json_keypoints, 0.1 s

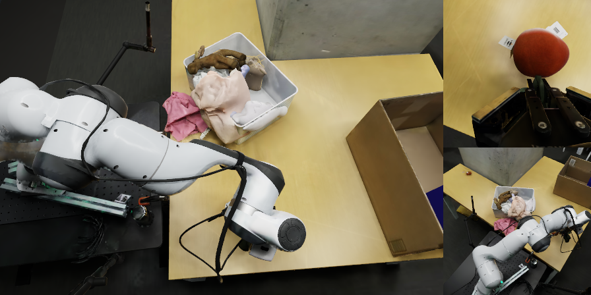R 648 -222 76, -12 31 -94, 92 40 2, 18. Camera 524 -421 1017, 4 44 -89, 100 -8 1
{"arm": {"points": [661.6, -259.7, 188.7, 630.4, -229.5, 75.3, 665.0, -214.5, 76.0]}}

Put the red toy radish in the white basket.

{"arm": {"points": [653.1, -258.9, 199.8, 627.5, -224.4, 87.3, 646.0, -216.7, 87.3]}}
